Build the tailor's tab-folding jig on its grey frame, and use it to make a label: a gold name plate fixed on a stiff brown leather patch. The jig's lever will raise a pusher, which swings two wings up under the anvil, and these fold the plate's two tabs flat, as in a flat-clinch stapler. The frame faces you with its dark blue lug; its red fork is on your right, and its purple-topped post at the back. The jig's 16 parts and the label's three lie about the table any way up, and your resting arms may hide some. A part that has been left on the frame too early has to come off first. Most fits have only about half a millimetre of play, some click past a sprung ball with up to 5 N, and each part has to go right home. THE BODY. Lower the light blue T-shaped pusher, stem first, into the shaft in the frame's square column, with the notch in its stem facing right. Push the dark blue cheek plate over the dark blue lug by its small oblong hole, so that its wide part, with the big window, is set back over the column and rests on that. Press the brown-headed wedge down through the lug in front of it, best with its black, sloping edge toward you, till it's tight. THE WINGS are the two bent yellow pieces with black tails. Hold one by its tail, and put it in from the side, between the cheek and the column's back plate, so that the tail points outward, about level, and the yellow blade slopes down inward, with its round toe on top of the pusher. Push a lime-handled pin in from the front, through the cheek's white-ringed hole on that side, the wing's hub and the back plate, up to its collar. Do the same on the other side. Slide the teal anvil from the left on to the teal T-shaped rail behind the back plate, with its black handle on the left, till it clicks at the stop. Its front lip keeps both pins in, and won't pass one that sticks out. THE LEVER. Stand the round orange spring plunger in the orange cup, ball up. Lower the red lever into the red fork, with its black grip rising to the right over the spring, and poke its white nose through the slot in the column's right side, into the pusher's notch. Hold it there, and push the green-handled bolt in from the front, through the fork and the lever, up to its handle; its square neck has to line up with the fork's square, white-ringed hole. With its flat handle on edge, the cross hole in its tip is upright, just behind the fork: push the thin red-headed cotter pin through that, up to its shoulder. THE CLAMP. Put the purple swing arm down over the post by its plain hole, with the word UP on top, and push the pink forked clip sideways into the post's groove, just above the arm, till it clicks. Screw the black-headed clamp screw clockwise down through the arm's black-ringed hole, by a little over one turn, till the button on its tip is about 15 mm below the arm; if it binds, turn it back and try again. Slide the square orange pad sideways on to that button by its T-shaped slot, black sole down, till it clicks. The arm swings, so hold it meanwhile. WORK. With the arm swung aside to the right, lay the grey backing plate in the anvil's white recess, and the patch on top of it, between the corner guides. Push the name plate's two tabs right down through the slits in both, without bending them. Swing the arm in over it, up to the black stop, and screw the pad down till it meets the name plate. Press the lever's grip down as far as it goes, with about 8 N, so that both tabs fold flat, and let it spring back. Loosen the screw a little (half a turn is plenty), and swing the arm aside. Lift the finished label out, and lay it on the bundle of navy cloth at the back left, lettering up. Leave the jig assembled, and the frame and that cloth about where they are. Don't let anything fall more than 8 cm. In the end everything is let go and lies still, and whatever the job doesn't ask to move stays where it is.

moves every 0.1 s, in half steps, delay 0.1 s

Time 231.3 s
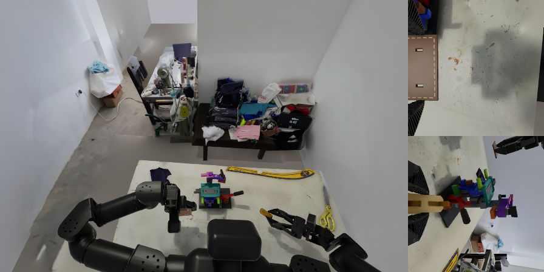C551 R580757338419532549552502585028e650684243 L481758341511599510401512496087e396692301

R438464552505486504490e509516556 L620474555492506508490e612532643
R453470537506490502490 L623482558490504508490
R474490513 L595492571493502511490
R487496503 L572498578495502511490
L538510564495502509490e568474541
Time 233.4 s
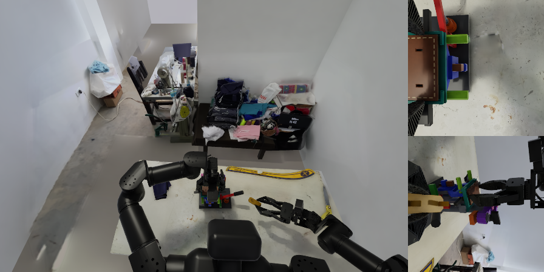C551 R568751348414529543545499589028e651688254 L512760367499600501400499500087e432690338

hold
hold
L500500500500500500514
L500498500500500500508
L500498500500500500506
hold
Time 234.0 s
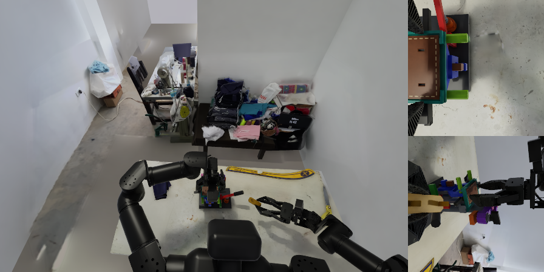C551 R568751348414529543545499589028e651688254 L512760367499600501400499500092e432689338

L500488500e502476501
L500478500e502468501
L499482504
L502494501
hold
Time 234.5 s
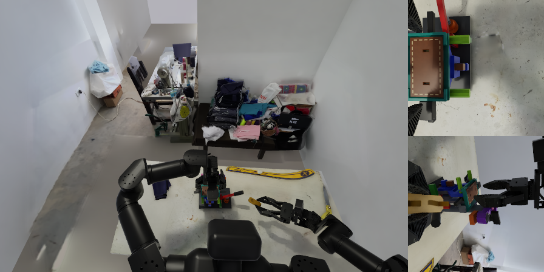C551 R568751348414529543545499589028e651688254 L511757367499600501400499500094e432685337

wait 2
R483500493518496497490 L502472494
R466500489538492492490 L501444490
R455506483553488488490 L507440467485500486485
R453506483564486484490 L512452441471500471485
R455506483569484484490 L516472426461498460488
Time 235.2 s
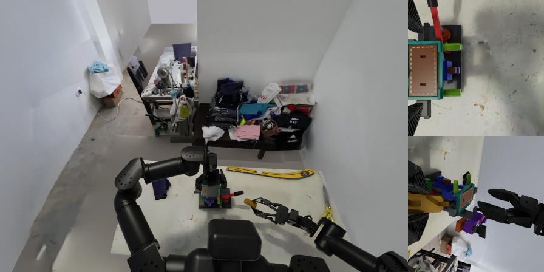C551 R561750346414521546538466586028e652691258 L513748360506600492400506500089e429684336

R458504486569484484490 L520486410455498452494
R460502487569486484490 L518494420460496458500
R461498489569486484490 L517498432466494466500
R465496492569484482490 L516500450476494473500
R465494492571484482490 L511506466482494481500
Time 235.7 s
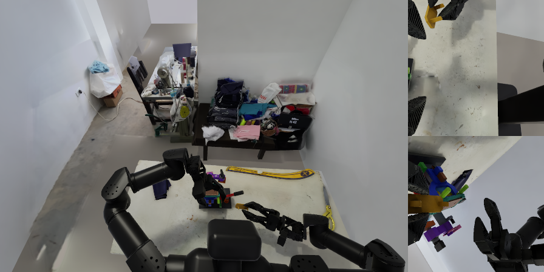C551 R550751342410506542518415549028e651696268 L519744341541583462409540489079e418692329

R461494491571484484490 L505504483490498491500
R461494489571484484490 L500504494
R462496488571486484490
R460498487569486484490
R459498485569484484490e493526511
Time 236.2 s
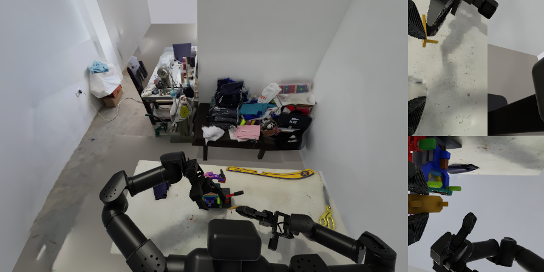C551 R541751340405497530498401485028e650699273 L520745338547578458412545486079e416695327

R459496485568484485490e493528511
R457502482566486485490
R454504479569486484490
R455498483562486486490
R457500484555488488490
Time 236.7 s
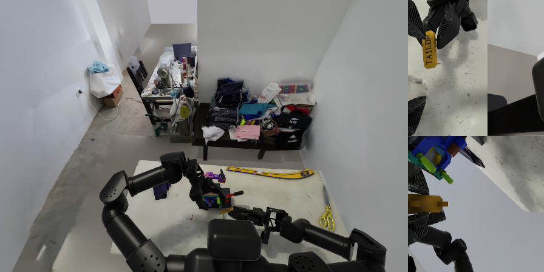C551 R530750336401498514491432427027e648705277 L520745338547578458412545485079e416695327

R463498490542492491490
R470500490529494493490
R483498495515496498490
R494500498
hold
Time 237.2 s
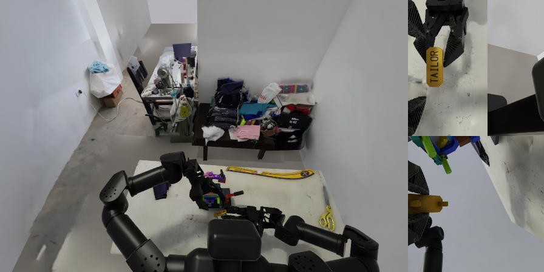C551 R523750334400501507493456410027e646708281 L520745338547578458412545485079e416695327

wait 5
L508510494
L516522488502500499500
L519528482
L516530479
L512524485
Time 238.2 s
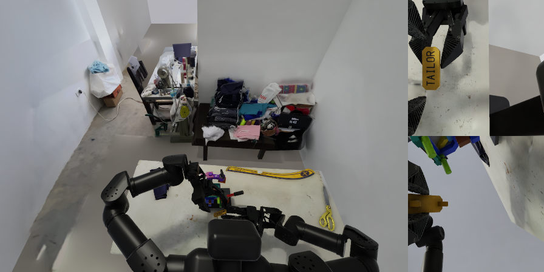C551 R523750334400501508493457410027e646708281 L523749336547578459412546486079e416697327

L509516488
L506510491
L504508493
L502506494500500500474
L501504496500500500474
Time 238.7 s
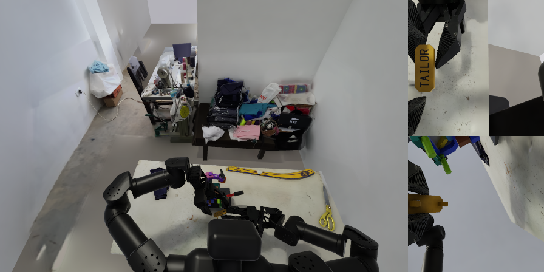C551 R523750334400501508493456410027e646708281 L525752334547578459412546486077e417698328

L501502498500500500480
L501500498500498500487
L501500498500498500487
L501500498500500500487
hold
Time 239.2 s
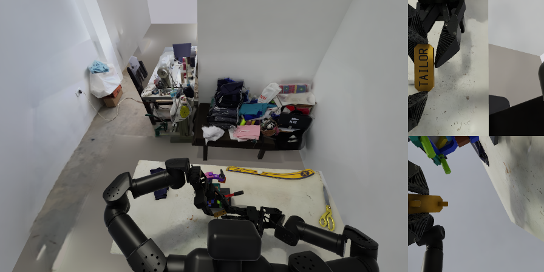C551 R523751334400501507493456410028e646708281 L524752334547578459412545486067e417698328

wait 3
R499498502500500500514
R499498502500500500512
R502498501500500500510
hold
R519500497
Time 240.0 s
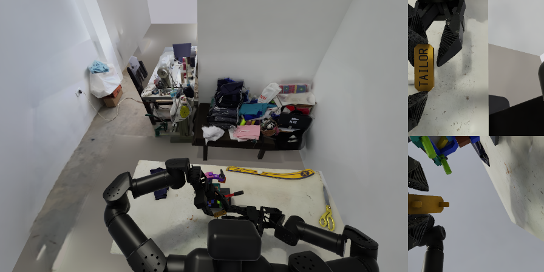C551 R523750334400501508492456410038e646708280 L525752333547578459412545486067e417698328

R538500496
R556502501492504500500
R566504501483506502500
R560506502459510507500 L488492530509500511490
R550506507439514512500 L475484560518500519490
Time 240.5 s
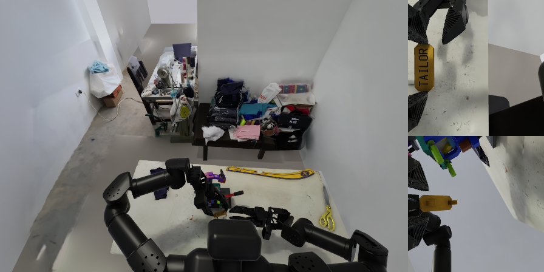C551 R534749334400499510492447416038e649703275 L524753334545579459411544486067e418697328

R540504507431514516500 L465466590533502532490
R537502510427514517500 L456458606544502545490
R534504511427514517500 L464462600546504544490
R535504516429514516500 L469476591543504541490e548458528
R533504517427514515500 L480504567530502533490e542476522
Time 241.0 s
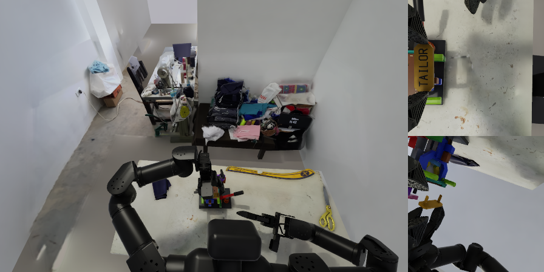C551 R543750336403495525497405469038e650699270 L514746356513598488401513498067e425685334

R533504517427516515500 L493522548521502522490
R532504519427516515500 L494528529509500513490
R533506517427516517500 L497524518
R532504519429516518500 L497516510e502486501
R531506517427514517500 L498510501e501480498
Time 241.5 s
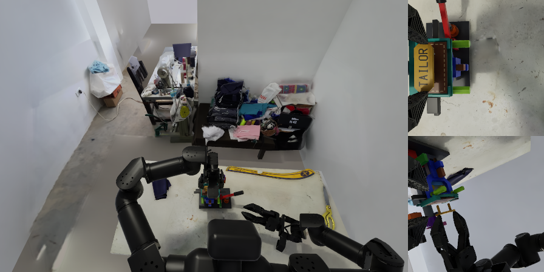C551 R550750341408502540514408537038e651696267 L512750366500600500400500500067e432683337

R533508517427514517500 L497498503
R533508515427516517500
R535508516425516517500
R534506513425514517500
R534504513434514515500 Le501482498
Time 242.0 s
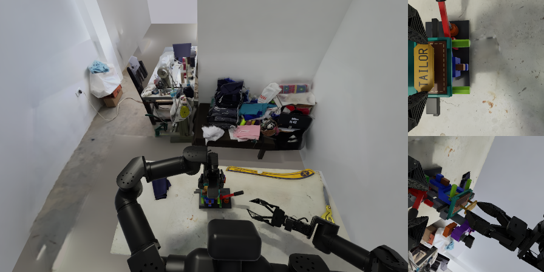C551 R558752346413518545534458584038e652693262 L512750366499600500400499500067e432680337

R533498515442514513500 Le501478498
R527496514458510509500 L497498503
R523496513471506507500e501478498
R514498508484502504500e501484504
R505510495494500500500
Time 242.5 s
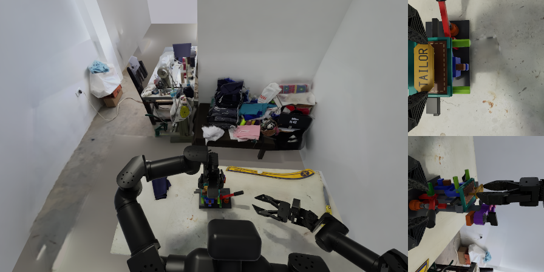C551 R565751350414527543544498590038e652687257 L512750366499600500400499500067e433678337

R504510495
R502504499
hold
hold
hold
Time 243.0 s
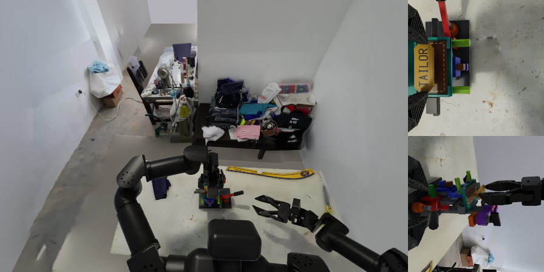C551 R565752349414528542544500590038e652687258 L512751366499600500400499500067e433678337

hold
L499502502
L500504506
L501504504
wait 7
L500504500502498501490
L500506500
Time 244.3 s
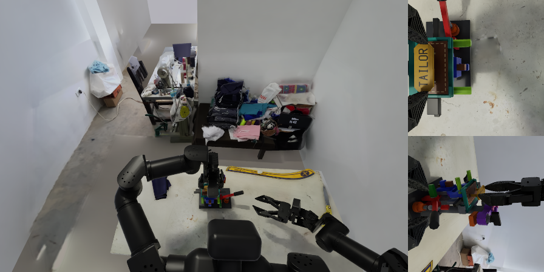C551 R565752349414528542544500590038e652687258 L512751367499600500400499499067e433678337

L499506498
L498506499
L498506499
L498506499
L498508499
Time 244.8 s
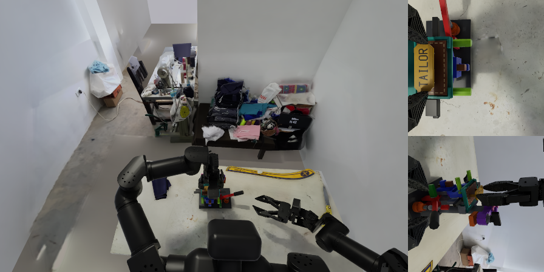C551 R565752349414528542544500590038e652687258 L512753367499600501400499499067e433679337

L498508499e502492501
L498510499e502492501
L500510500
L501508498
L501508498
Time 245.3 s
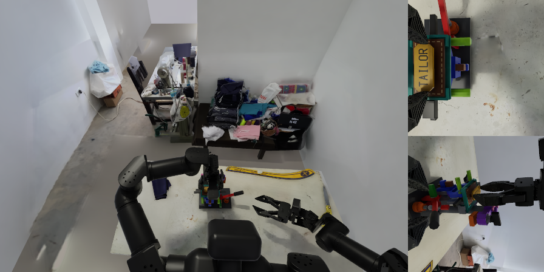C551 R565752349414528542544500590038e652687258 L512755367499600501400499499067e433678337

L500512500
L498510499
L499510498
L500510500
L500508500
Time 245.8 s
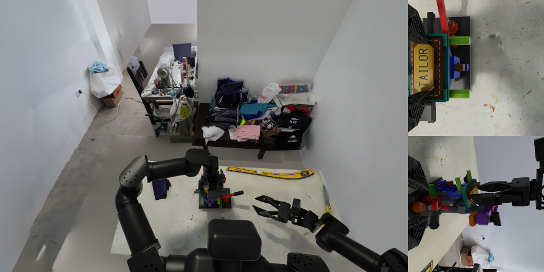C551 R565752349414528542544500590038e652687258 L512757367499600501400499499067e433679337

L500500500
hold
L500498500
L498496499
L498496499
L498496499
L499496498500500500514
L499496498500500500511
L500496500500500500508
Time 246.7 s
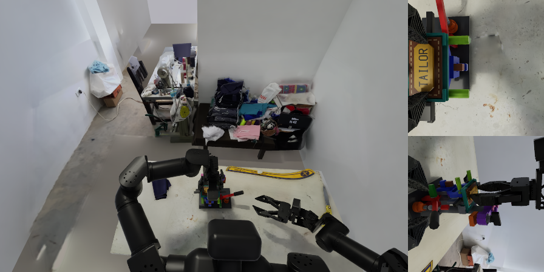C551 R565752349414528542544500590038e652687258 L512757367499600501400499499071e433679337

hold
L499488502
L500480500
L501484502
L499494502
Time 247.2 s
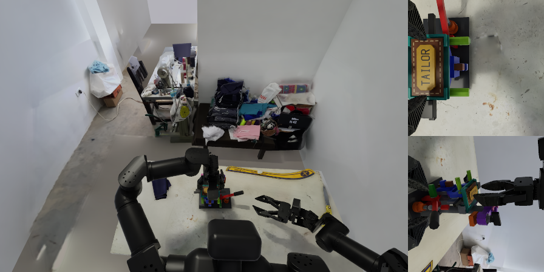C551 R565752349414528542544500590038e652687258 L512755367499600501400499499077e433678337

hold
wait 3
L501472496
L503442490
L521412498511496499460
L536400506516490500460
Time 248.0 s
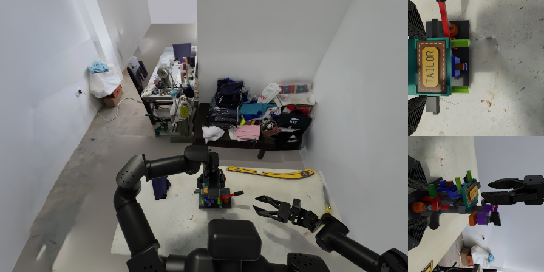C551 R565752349414528542544500590038e652687258 L512747366499600501400499498074e434674337

L557402520526482505460
L569410535533474507474
L564448540534470511486
L550484543534468513493
L524510540527480507500
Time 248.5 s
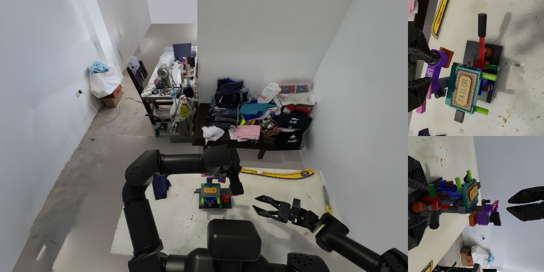C551 R565752349414528542544500590038e652687258 L526727373490596525404496474028e447661337

L506514537521494498500e514480494
L496510522511498497500e498484493
L493502504
hold
hold
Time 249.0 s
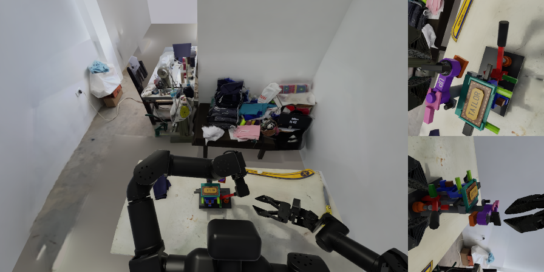C551 R565752349414528542544500590038e652687258 L527729379488593536405500468026e452657337

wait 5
L500516506502504501500
L499532512501510502500
L496530507499508502500
L495520505
L499508502500500500474
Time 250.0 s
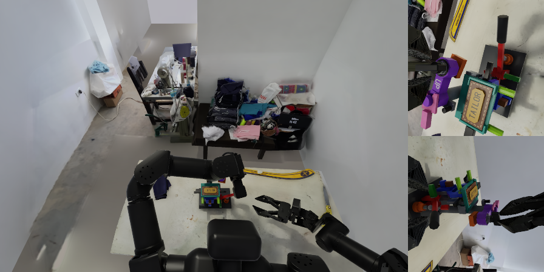C551 R565752349414528542544500590038e652687258 L527733381488592537404499472026e452659337

L500506500499500502474
L502504501500500500483
L500504500500500500491
L500504500498500499491
L501504498498500499491
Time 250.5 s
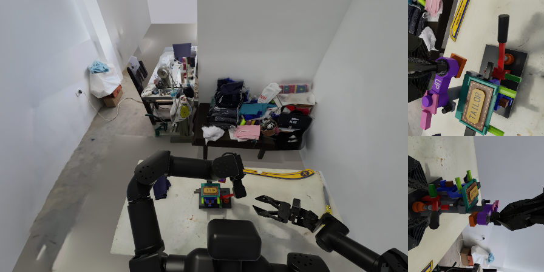C551 R565752349414528542544500590038e652687258 L527734381488592538404499472010e451659337

hold
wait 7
L497502487498520501491
L496500478496542501491
L489500466496556499491
L482500458498564499491
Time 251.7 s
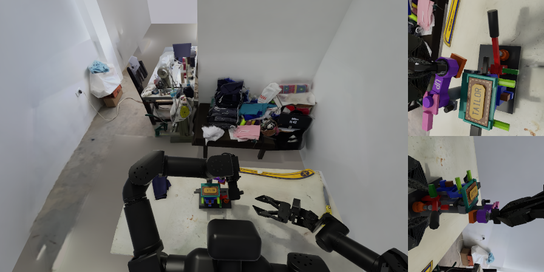C551 R565752349414528542544500590038e652687258 L527734379496592538400499492010e446660336

L474500458499566502491
L471500463500566500491e434526482
L465500470500566500491e440532484
L463500475498564499491
L459500483498564499491
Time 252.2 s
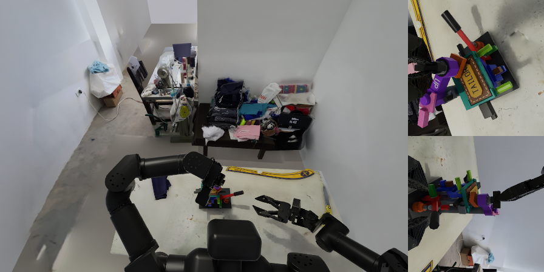C551 R565752349414528542544500590038e652687258 L520734369519592533415498553010e430664332

L458500488500564500491
L469500493500564500491
L482500497498564499491
L494500498498564499491
L503502497499564498491
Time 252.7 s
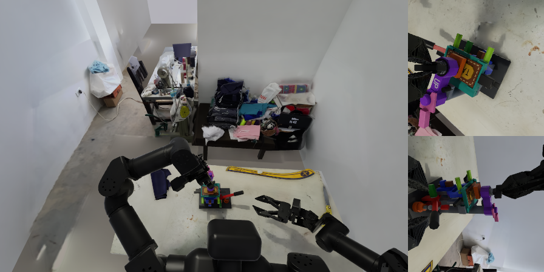C551 R566752349414528542544500590038e652687258 L513734366534593516461498592010e425672331

L503502497501570498491
L497502495502582501491
L488502492503598505491e459462466
L474502489504612509491e467464470
L459504483506620514491e479474480
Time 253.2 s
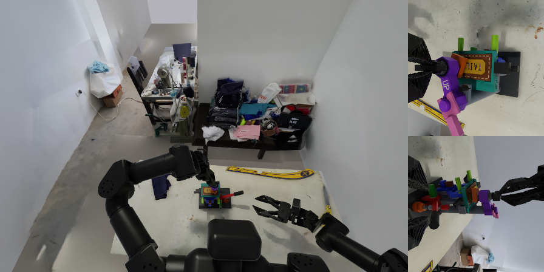C551 R566752349414528542544500590038e652687258 L519734367545589501500499600010e424676332

L449508480505620518491e494486492
L453510483504608516491
L467508491503592511491
L486506496501574504491
L499504498498562499491e545494525
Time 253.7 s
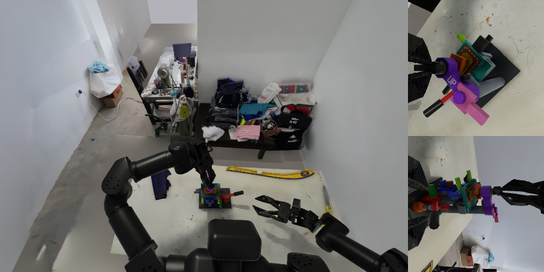C551 R566752349414528542544500590038e652687258 L512734365527593474574498567010e425675332

L501504498498546499491e541484517
L499502498499532502491
L499500498499516502491
Le510488501
hold
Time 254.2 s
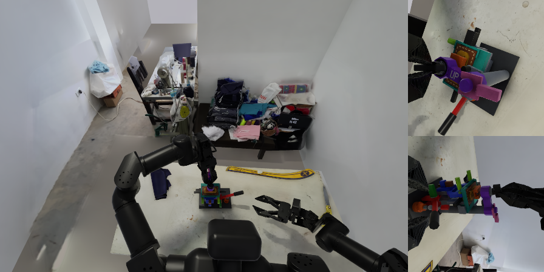C551 R566752349414528542544500590038e652687258 L512734365517593467591497541010e432673336

hold
hold
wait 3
L500500500496500501540
L501500502492500500540
L502500507494498498540
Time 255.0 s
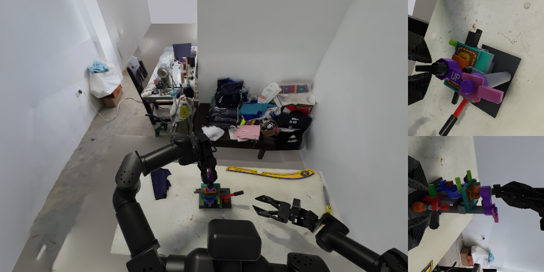C551 R566752349414528542544500590038e652687258 L512735364517592464592499540024e433672336

L498498508500498500526
L501496504502482499514e494460486
L503496503501466498506e480448474
L490494506501458504500
L495494505501454502500
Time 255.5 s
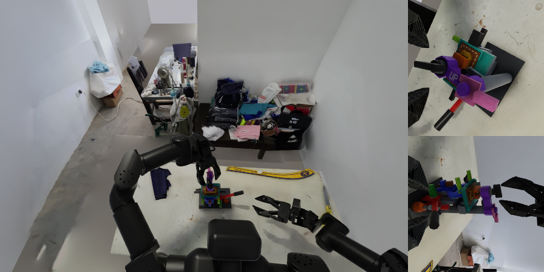C551 R566752349414528542544500590038e652687258 L513735365524591466583499555059e431666333

L498494501502442501500
L498494499502430501500
L498494499502416501500
L498492499502406501500
L499490498502406501500
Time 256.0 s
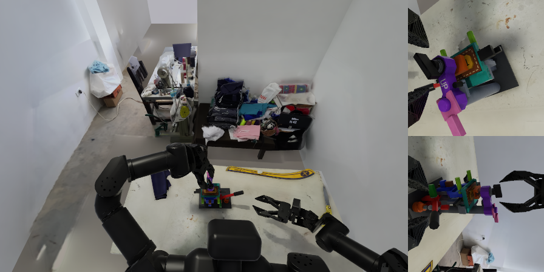C551 R566752349414528542544500590038e652687258 L513736366539591488530500596059e423659325

L505486504502420499500
L499488502502446501500
L501492504500452500500
L501494504500452500500
L502492507502446501500
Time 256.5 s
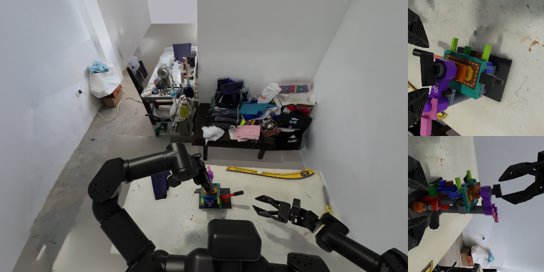C551 R566752349414528542544500590038e652687258 L513735365539591513468500595059e422657323

L498494508502452501500
L495496509500440500500
L496498505500452500500
L491500502501442504500
L496496505501412502500
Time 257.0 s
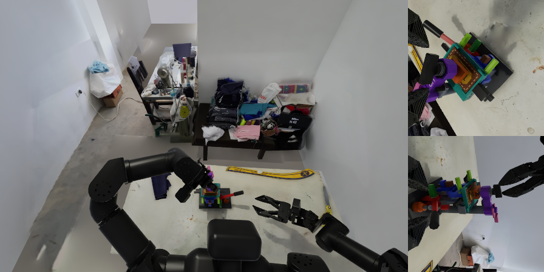C551 R566752349414528542544500590038e652687258 L513735367528591530426501567059e424652321

L496500501499402502500e519498514
L495502496499408502500e532508527
L505506489498414499500
L506502491500430500500
L505498495500442500500
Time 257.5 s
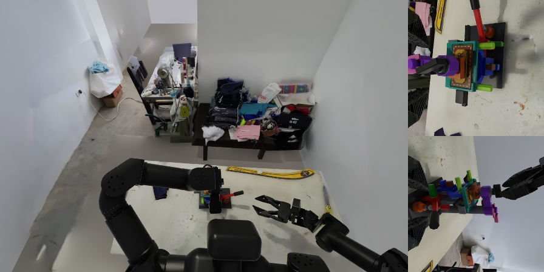C551 R566752349414528542544500590038e652687258 L511735367495592540401500488059e433649325

L504498499500458500500
L508498502502472501500e536508520
L504498501500484500460e517512515
L506500500499496498460
L503496503501498498460
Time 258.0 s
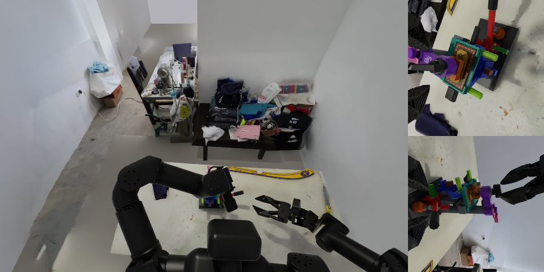C551 R566752349414528542544500590038e652687258 L511735367483592537408499460041e443649329

L503496505501498498467
L503496503500500500479
L501496502500500500491
L501498502500500500491
L501498502500500500491
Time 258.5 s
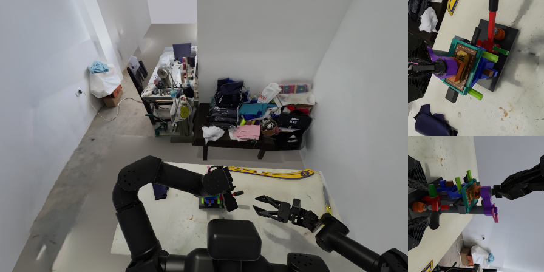C551 R566752349414528542544500590038e652687258 L511735367483592537408499460010e443649329

hold
hold
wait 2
L500500500500520500491
L500500500498538499491
L496502501498550499491
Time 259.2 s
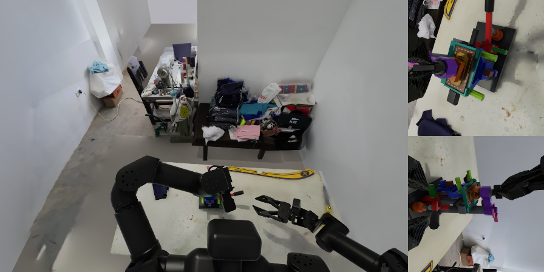C551 R566752349414528542544500590038e652687258 L512735367487592538405499470010e440650329

L496502501500560500491
L494502500500562500491
L494500500500560500491e444534487
L496500501500560500491e455538492
L500502500499562498491
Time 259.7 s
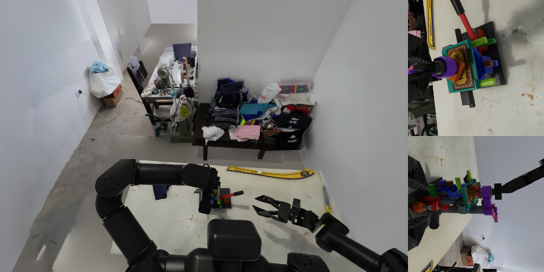C551 R566752349414528542544500590038e652687258 L512735367509592539403498526010e426655324

L499502502498562499491
L498500501498560499491
L498500501498560499491
L498500499500562500491
L500500500500562500491e502546523
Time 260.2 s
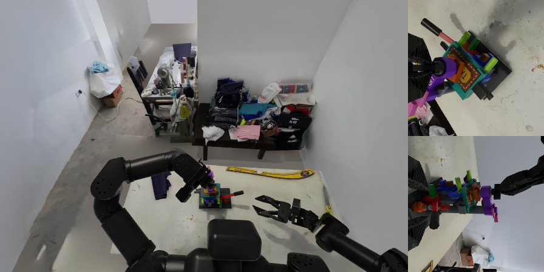C551 R566752349414528542544500590038e652687258 L512735367529592526435499576010e422660325

L502500499498562499491e503556526
L504500499499560498491
L505500497501562498491
L503500497501566498491
L499500496500574500491e481496485
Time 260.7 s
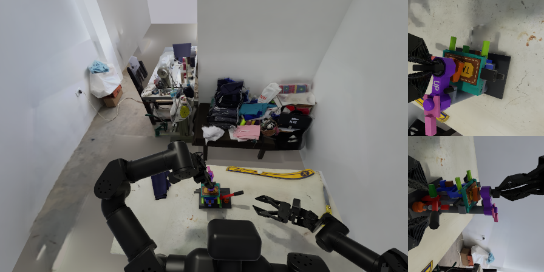C551 R566752349414528542544500590038e652687258 L513735366540591507483500599010e423670329

L491504495501580502491e485490486
L483506493502584507491
L483506493502574507491
L490506497499558502491
L497504497498542499491
